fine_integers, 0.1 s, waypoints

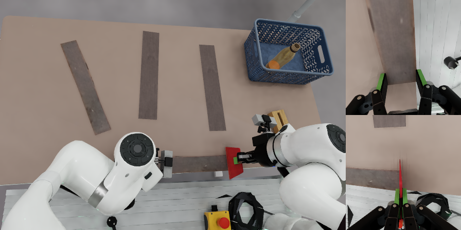R 256 -189 57, 1 25 -97, 1 -97 -25, 4. L 249 172 9, 0 0 -100, -100 -1 0, 57. Camera 146 208 857, 31 -21 -93, -5 -98 20
25570,-18888,5747,-28931,-130,-185,438,24886,17189,869,-22290,22111,-61,5653

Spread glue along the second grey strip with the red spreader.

25543,-19387,6247,-29030,-130,-139,10,24966,17156,816,-22374,22010,-23,1674
